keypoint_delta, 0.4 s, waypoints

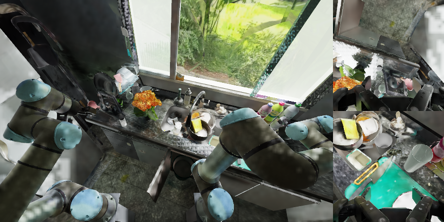R 643 770 453, -20 92 33, 90 4 44, 88. L -422 559 463, -1 90 43, -100 0 -2, 88. Camera 959, 0 75 66, 100 0 0

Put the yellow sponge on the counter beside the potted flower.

R343572632503501501503498501 L500500500
